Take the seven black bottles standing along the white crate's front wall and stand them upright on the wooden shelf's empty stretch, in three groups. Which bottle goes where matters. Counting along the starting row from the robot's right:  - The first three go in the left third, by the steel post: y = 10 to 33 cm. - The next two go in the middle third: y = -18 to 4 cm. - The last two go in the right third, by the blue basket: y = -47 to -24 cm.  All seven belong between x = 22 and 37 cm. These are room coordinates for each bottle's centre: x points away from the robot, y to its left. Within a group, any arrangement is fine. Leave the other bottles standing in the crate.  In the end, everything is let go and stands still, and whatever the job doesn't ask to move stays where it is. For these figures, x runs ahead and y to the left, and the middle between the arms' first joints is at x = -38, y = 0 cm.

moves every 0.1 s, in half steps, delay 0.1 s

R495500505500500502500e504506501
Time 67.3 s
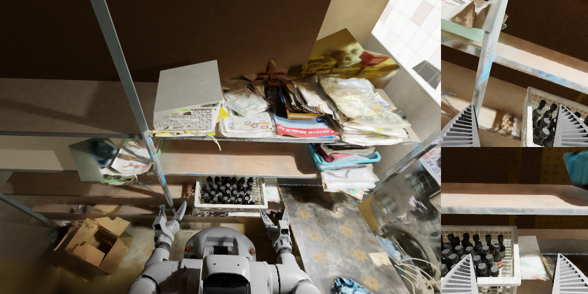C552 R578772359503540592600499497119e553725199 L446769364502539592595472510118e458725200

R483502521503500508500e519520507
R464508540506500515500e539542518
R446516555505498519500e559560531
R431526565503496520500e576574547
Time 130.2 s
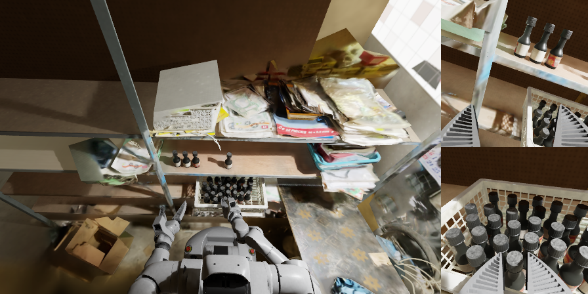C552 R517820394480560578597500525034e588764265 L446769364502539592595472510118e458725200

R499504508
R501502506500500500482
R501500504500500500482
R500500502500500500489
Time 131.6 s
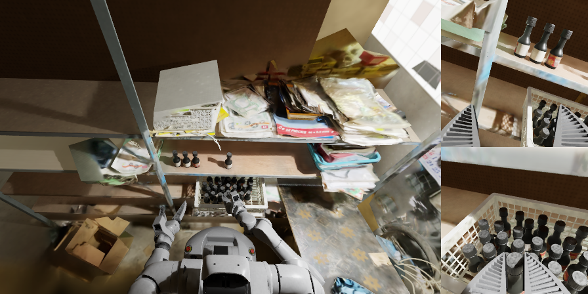C552 R516802395468560573592502538025e595762272 L446769364502539592595472510118e458725200

R500392502504466497490
R502436502502482498490
R503474506502494498490
R498496500
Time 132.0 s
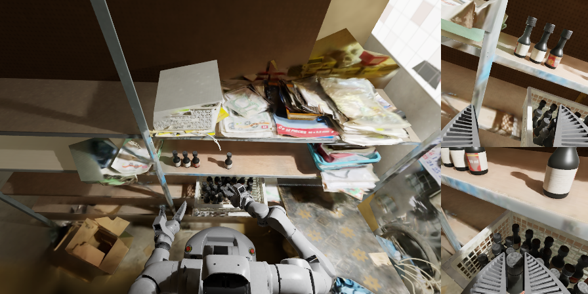C552 R517786395456560567584501554025e604756282 L446769364502539592595472510118e458725200

R498496502
hold
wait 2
R510468497
R523440494502498502490
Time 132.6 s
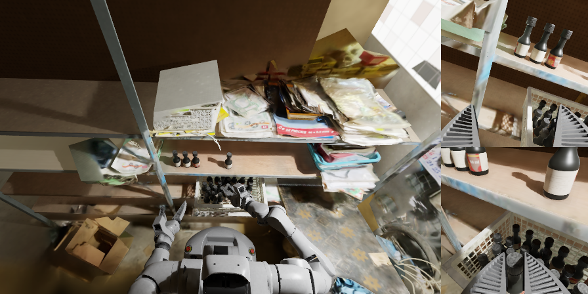C552 R517784395456560567584501555025e605755283 L446769364502539592595472510118e458725200

R538410498504498501490e546462523
R543400491502496502490e561446531
R553388504508498499490
R549390505508500499490
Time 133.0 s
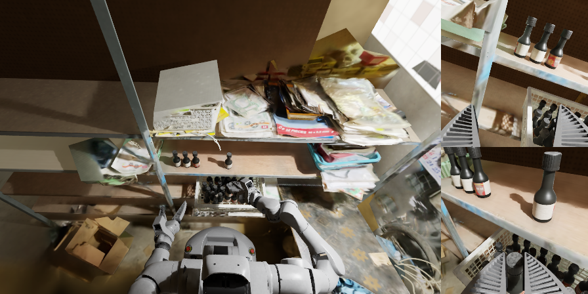C552 R523766393452558566582503557025e613748288 L446769364502539592595472510118e458725200

R544392511506500501490e561422531
R544388522506500501490e568404532
R546394550
R541402569
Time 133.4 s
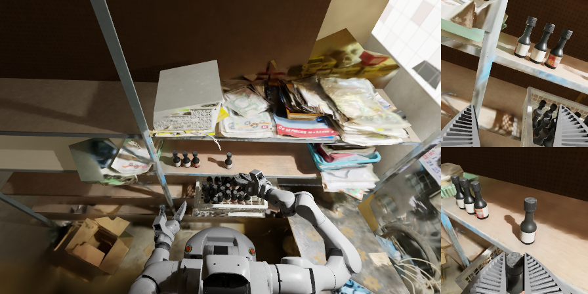C552 R531745395451555567582502558025e622735295 L446769364502539592595472510118e458725200

R529438581504506497490
R519468582504508497490e503460544
R514484577504508499490e499472533
R514478552506506501490
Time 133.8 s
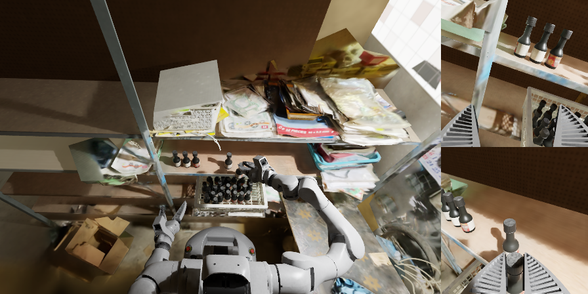C552 R536737411454556569584501555025e624725306 L446769364502539592595472510118e458725200

R504492538
R498506537502504502490
R495508535
R499504531e496494515
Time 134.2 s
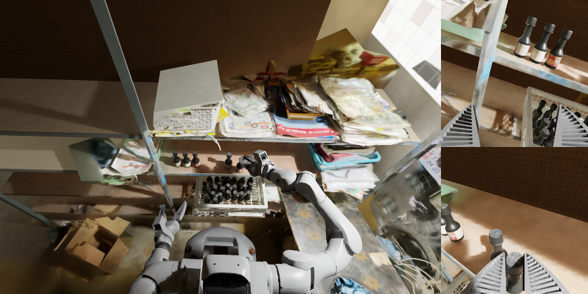C552 R536737417455555571585501553025e623725309 L446769364502539592595472510118e458725200

R498502525e500488512
R504496524
R501498520500504500490
R498502516
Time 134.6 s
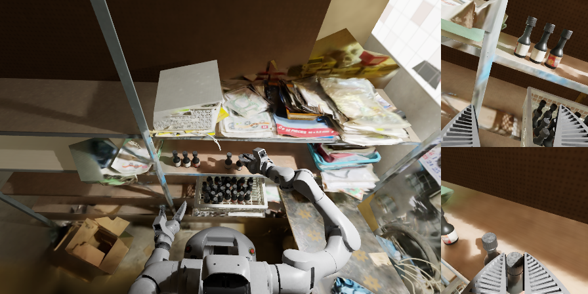C552 R536738421456554571585501552025e622724310 L446769364502539592595472510118e458725200

R498502512
R500504512e502494502
R499504508e504492499
R505496507
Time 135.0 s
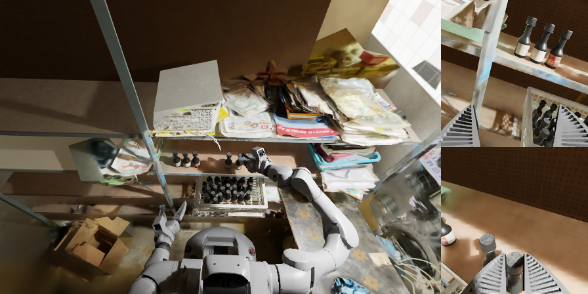C552 R535739423456555571585502552025e621724312 L446769364502539592595472510118e458725200

R503502506
R503504504502500500520
R500504502502500500520
R500502502500502500514
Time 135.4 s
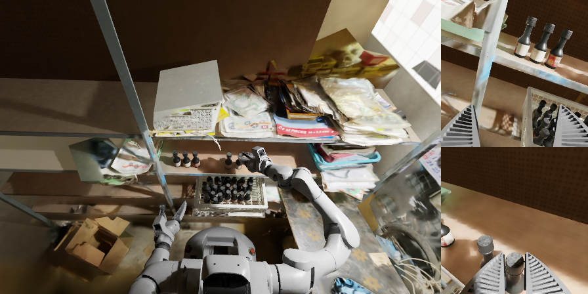C552 R536739423456554571585501552035e622724312 L446769364502539592595472510118e458725200

hold
hold
hold
hold
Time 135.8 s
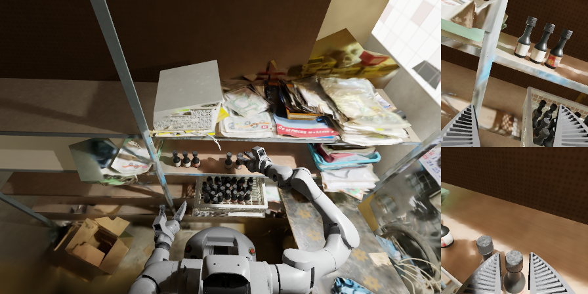C552 R536739424456554572586501551043e621724312 L446769364502539592595472510118e458725200

hold
hold
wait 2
R516498473500496500500 L500500500500500500460
R531496449500492500500 L500500500500500500460
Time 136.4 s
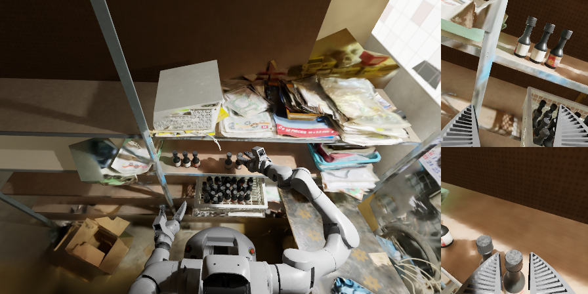C552 R536739423456554572586501552043e622723311 L446769364502539592595472510109e458725200

R526504460500494498500 L500500500500500500460e461494494
R530516459498502498500 L500500500500500500460e446492494
R539508450500508500500 L504502499500502502467
R542518447498510498500e520508432 L500502500500500500490
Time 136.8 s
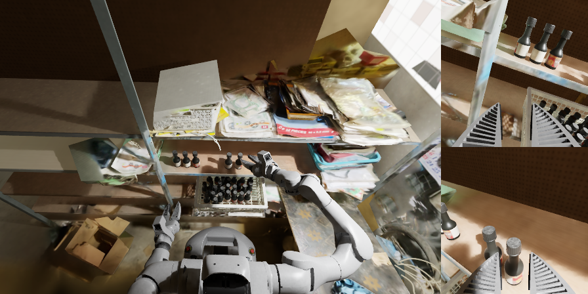C552 R542737415455553572585501553043e629720300 L446769364502539592595472510038e453725200

R546540446495514497500e499540441 Le451490497
R544556443494518501500 Le441488497
R534558446492518501500
R533560448492510501500
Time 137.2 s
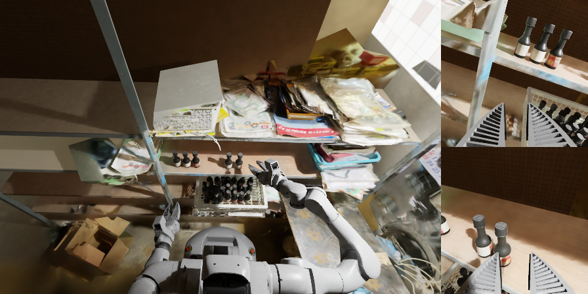C552 R552739407464553577591499542043e631724288 L446769364502539592596472510032e447724199

R539548454e474566435
R537556454e474562433 Le458490500
R537552448496502503500 Le456490501
R540544445
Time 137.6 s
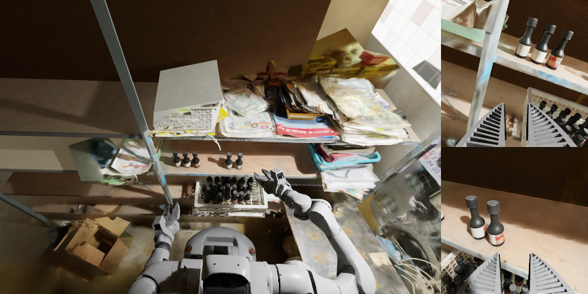C552 R560746399467553578592500539043e627734275 L445769364502539592595472510032e444723199

R534544446e482524412
R536538444498502502500e485510403
R540532441500504502500
R534532442 Le478494501
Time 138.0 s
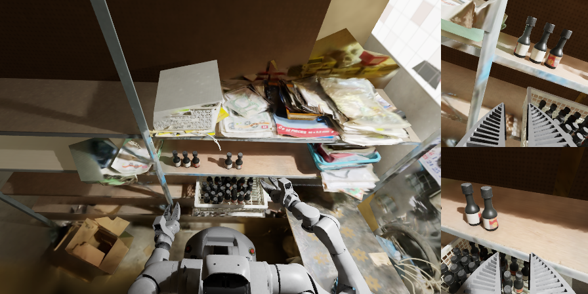C552 R569752390468552580593500537043e622740258 L446769364502539592595472510032e442722199

R536526442498506502500 Le478494501
R540522441502508502500
R534520446502508502500e462486395
R519516465e480482432
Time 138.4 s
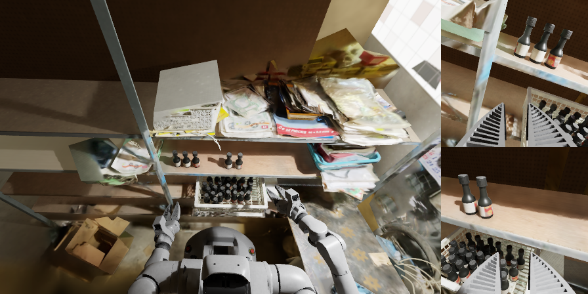C552 R577755380471550582594500533043e615742240 L446769364502539592595472510032e440722199

R516512471500502502500
R520506473502504502500
R520508473
R517506477500502500500 Le482494501
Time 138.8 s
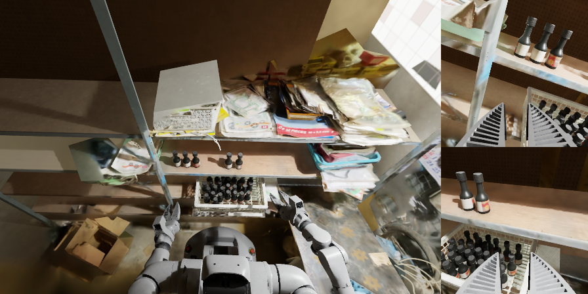C552 R580757374473549583595501531043e610739228 L446769364502539592595472510032e439722200

R513504482502502500500 Le480494501
R510502484
R506502487
R508502489500502500500
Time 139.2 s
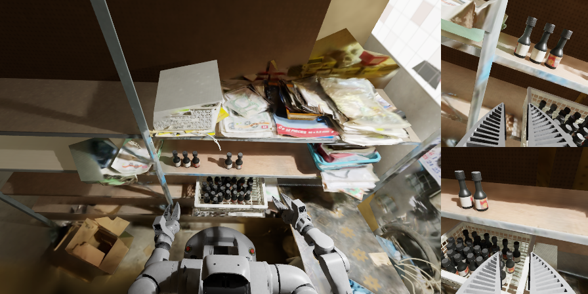C552 R583758371474548584596501529043e606738222 L446769364502539592595472510032e437721200

R509500491e492482475
R509500491502502500500e494480475
R507502491
R503504493 Le484496502
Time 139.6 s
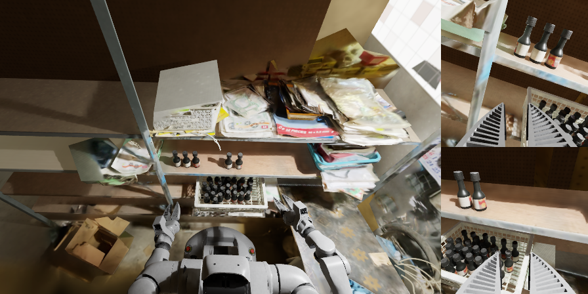C552 R584758369475547584596501528043e605736219 L446769364502539592595472510032e437721200

R499502496 Le486496502
hold
hold
hold
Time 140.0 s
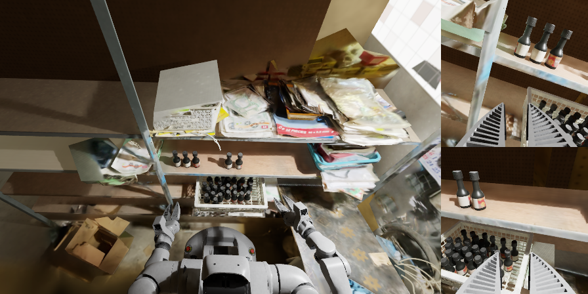C552 R585759369475548584596501528043e604735218 L446769364502539592595472510032e435721200

L505504503e495506505
L518516513499500494500e490526516
L539530530498502490500e481554535
L562546545496504488500e474578557
L584556558494508489500e468596580
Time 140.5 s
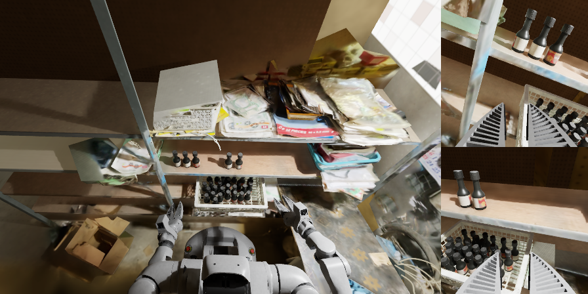C552 R585759369475548584596501528043e604735217 L451775367504540592594467510032e433728205

L601562565491512493500e463602603
L612566570490516500500e460602623
L614564570491518505500e460592638
L603564565490520516500e460576648
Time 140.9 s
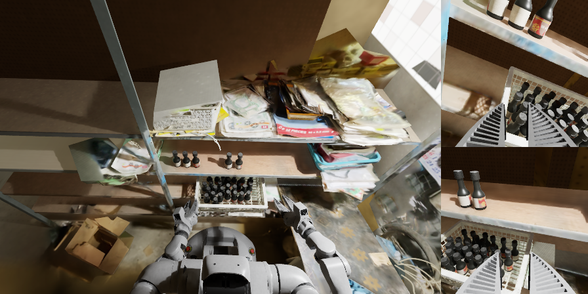C552 R585759369475548584596501528043e604735217 L472789378513547587593464506032e427746225

L582562562489520524500e461560654
L556558560493518531500e464540651
L527550559496516537500e467522641
L502542552498512537500e471508626
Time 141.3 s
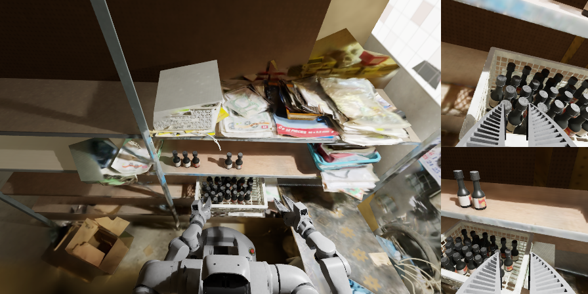C552 R585759369475548584596501528043e604735217 L488803388515556581598479496032e420757252

L485528549499508533500e475498603
L478518540500506526500e482494578
L480508527501504518500e489494548
L490502512500502510500e495496521
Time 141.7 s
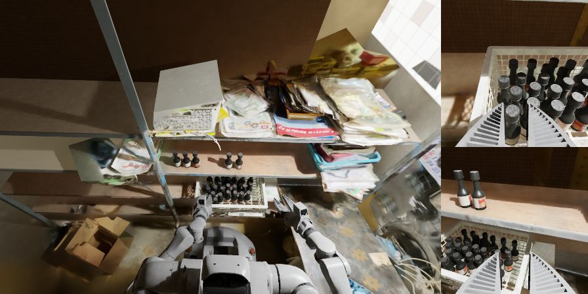C552 R585759369475548584596501528043e604735217 L485809397508560580600500491032e416758271

L496502503
hold
hold
hold
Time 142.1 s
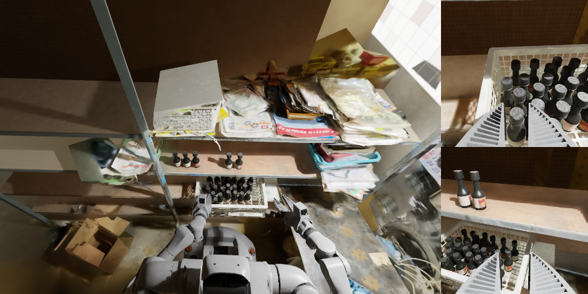C552 R585759369475548584596501528043e604735217 L485809397507560580600502490032e416758273

L501520508
L503538518
L500538524
L500532526e520512499
L501524520e521512495
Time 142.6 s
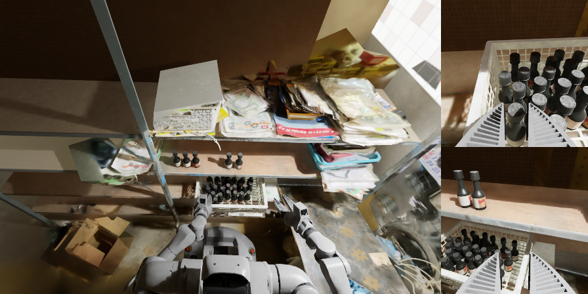C552 R585759369475548584596501528043e604735217 L485816400507561579599502490032e417758275

L502520512
L499512506
L499502508
L501498506502500500483
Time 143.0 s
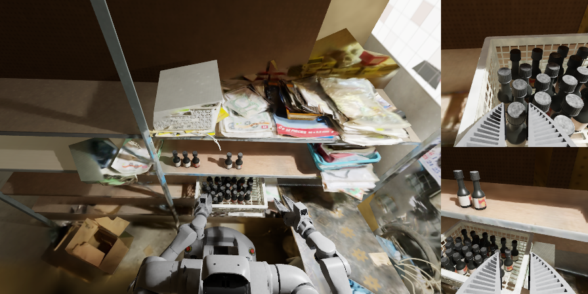C552 R585759369475548584596501528043e604735217 L486820402507561579599502490032e419759274

L501496504502500500483
L501496504502500500489
L501496504502498500490
L498496502502498500491
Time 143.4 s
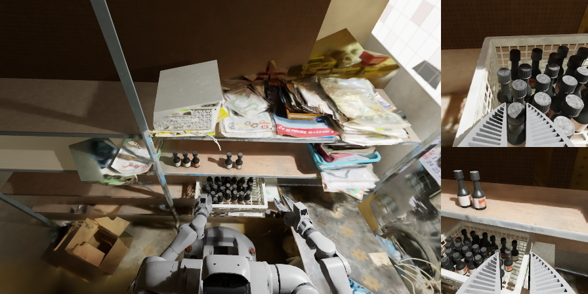C552 R585759369475548584596501528043e604735217 L486820402507560579599502490025e419760275

L498498502502500500491
L496486501
L496472499
L499440496500510500490e487492494
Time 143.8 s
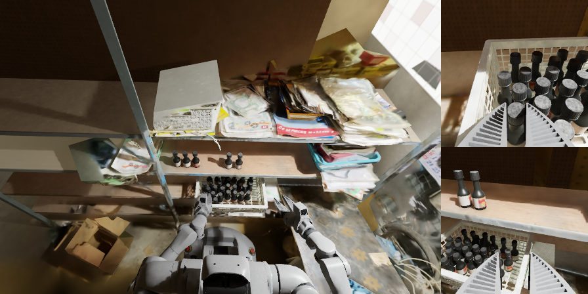C552 R585759369475548584596501528043e604735217 L485817403507559580600502490025e418759274

L501414494498520500490e467482497
L505396493498530500490
L505386495500536500490
L504386497502536502490
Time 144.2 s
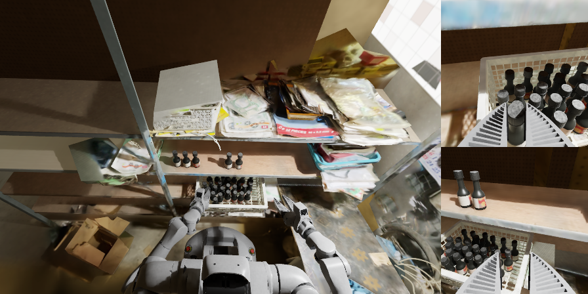C552 R585759369475548584596501528043e604735217 L485801402519560577597501476025e412755275

L504394497502534502490
L502438498500520502490
L500480500500508502490e478478515
L504498497e487486506
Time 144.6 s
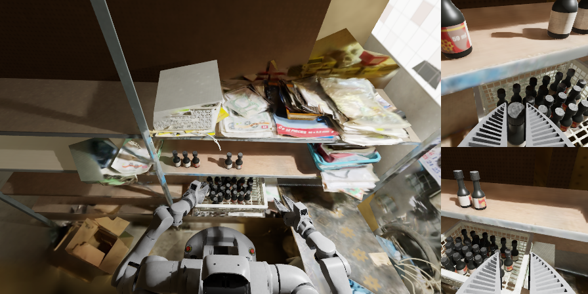C552 R585759369475548584596501528043e604735217 L486784402532560573591501459025e403748280

hold
hold
hold
L528484498500510500490
L552466494502518500490
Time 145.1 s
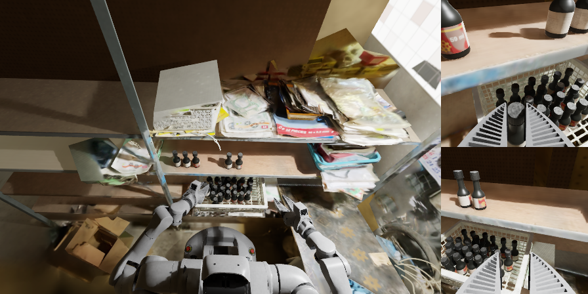C552 R585759369475548584596501528043e604735217 L487784402534560572590501457025e402746282

L576446492502526500490
L592434492504532499490e482456582
L597426497506530499490e483448590
L582426506508524499490
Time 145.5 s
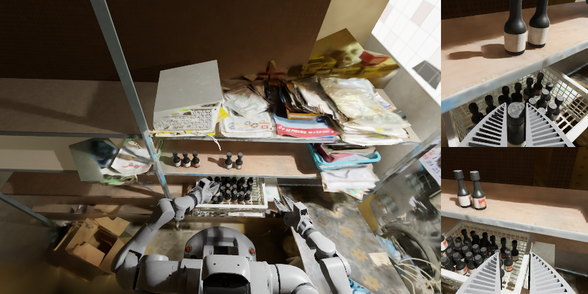C552 R585759369475548584596501528043e604735217 L504775398548559565580500441025e402742293

L586424505508522497490
L595426498507524495490e515464583
L597426499507522495490e515456585
L588422509509518495490
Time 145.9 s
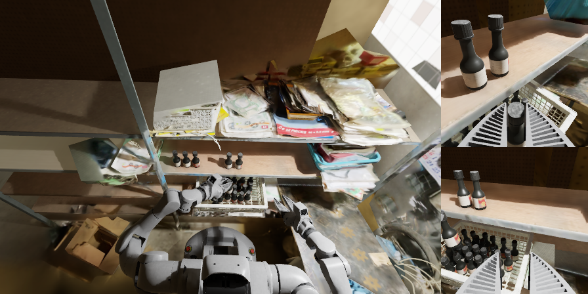C552 R585759369475548584596501528043e604735217 L523762397560556557569500428025e404736309

L592420508509518495490
L599424501505520495490e539456581
L602426503505520495490e537442583
L592418518507514495490
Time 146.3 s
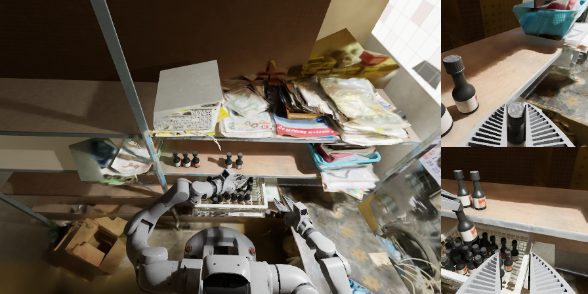C552 R585759369475548584596501528043e604735217 L542750396569553550559501419025e412729325

L583430516505512495490
L575448513502510498490e541450556
L565460514502508498490e534446549
L563456527504500497490
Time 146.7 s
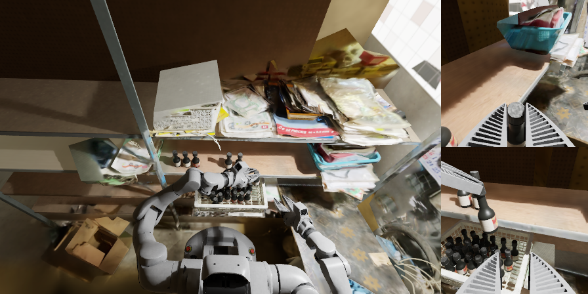C552 R585759369475548584596501528043e604735217 L558740399574550545552501415025e421720337

L565464528
L566470520500498500490
L565480527498490502490e568466536
L568492532498484502490e578468533
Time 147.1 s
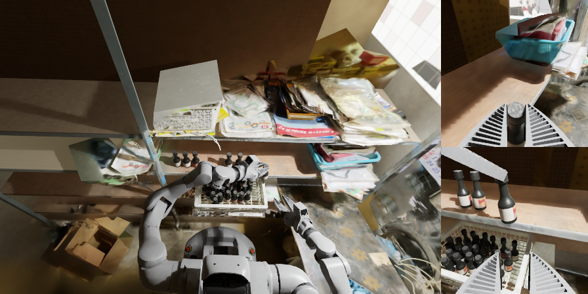C552 R585759369475548584596501528043e604735217 L570735404572550548554502416024e432715345

L564486535500482500490
L562494535498480500490
L562504535496478501490
L559506531496480501490
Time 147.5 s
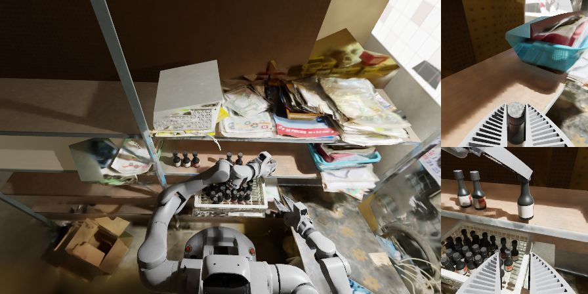C552 R585759369475548584596501528043e604735217 L581735412563552557566502425024e448710349

L539500518498488500490
L527500520500490500490
L522506527500490502490
L522506525500490502490
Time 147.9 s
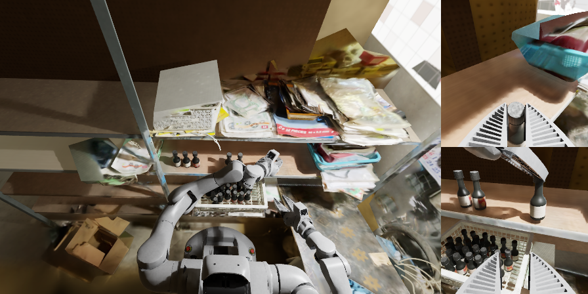C552 R585759369475548584596501528043e604735217 L588736417557554562573501431024e459708350

L517502522500492500490
L515502518500494500490
L512502514
L512502510500496500490
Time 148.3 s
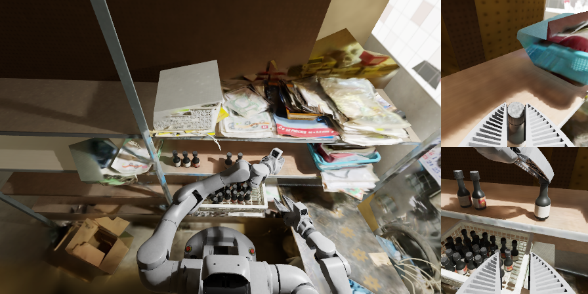C552 R585759369475548584596501528043e604735217 L591738421554555564576502435025e465706350

L510502511
L510500511500496500490
L507500509
L505502505
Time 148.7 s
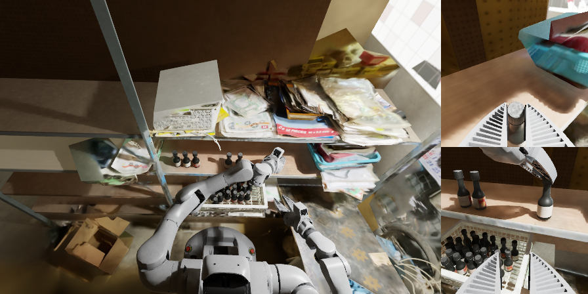C552 R585759369475548584596501528043e604735217 L593738423552555565578501437025e468705349

L503504504
L502502502500498500520
L500502500500498500520
L500500500502500500514
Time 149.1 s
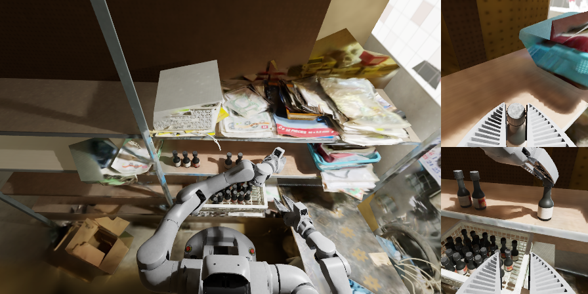C552 R585759369475548584596501528043e604735217 L593739423551555566578502437034e469705349

hold
hold
hold
hold
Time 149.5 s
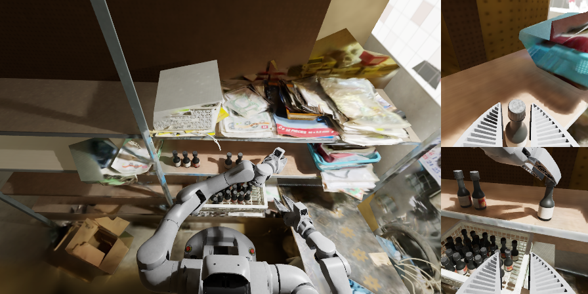C552 R585759369475548584596501528043e604735217 L593739423552555566578502437041e468705349

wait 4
L482498476500504500500
L464496453500508500500
L471502466
L463502471496510503500
L451494459495516505500
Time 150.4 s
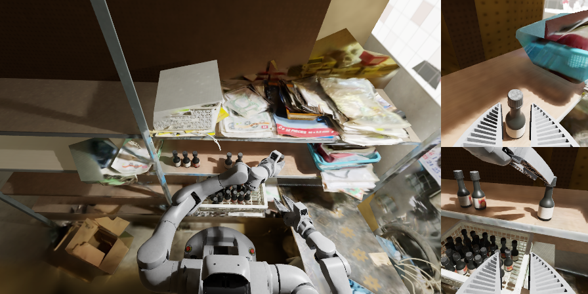C552 R585759369475548584596501528043e604735217 L588738417555555563575502434041e461709349

L443492460495518505500
L438494467497516507500
L433494470497514507500
L435494472497514507500e422458504
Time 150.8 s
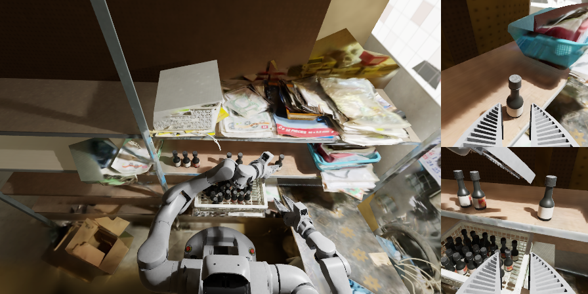C552 R585759369475548584596501528043e604735217 L578735409560558555567501425041e450709350

L432498476497510505492e415452501
L423490487500506502492
L429494485500506502495
L430508476499506504500e422476480
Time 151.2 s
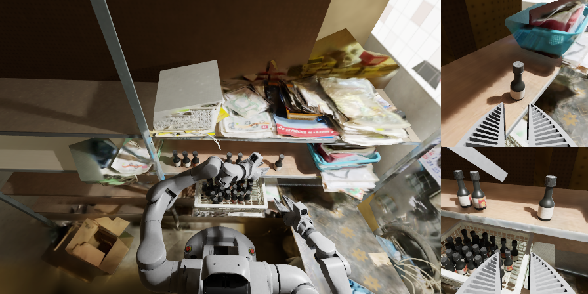C552 R585759369475548584596501528043e604735217 L565734404563560549561501421034e434704349

L427514475498506502500e417470474
L427504485
L427508485500502500500
L430518478e427492459
